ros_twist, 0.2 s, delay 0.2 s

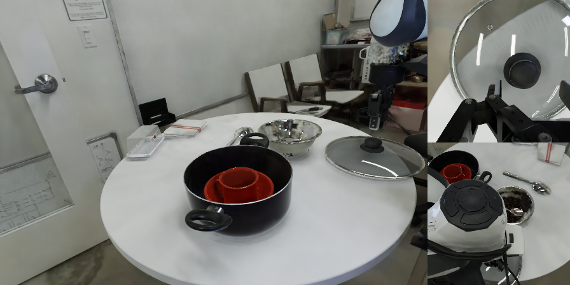R 364 -224 109, -1 0 -100, 6 100 0, 68. Camera 234 529 400, 66 -62 -42, -72 -69 -12

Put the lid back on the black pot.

twist: {linear: {x: 0.004, y: 0.003, z: -0.062}, angular: {x: 0.00, y: 0.00, z: 0.00}}
gripper: {position: 0.075}
